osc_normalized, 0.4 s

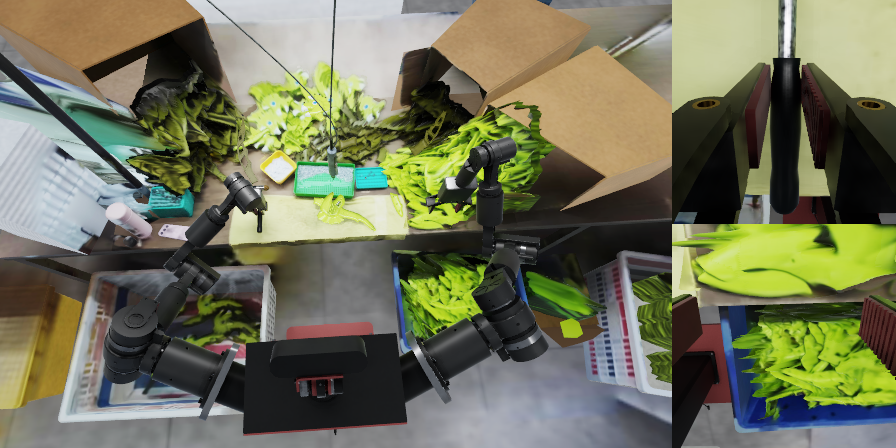R 449 -443 137, 1 -2 -100, -3 -100 2, 86. L 528 236 53, 17 0 -99, 1 -100 0, 18. Camera -37 -30 1279, 37 -2 -93, -6 -100 0

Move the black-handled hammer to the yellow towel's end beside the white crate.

[0.000, 0.000, 0.000, 0.000, 0.000, 0.000, -1.00, -0.064, 0.208, -0.036, 0.010, 0.001, -0.132, 1.00]
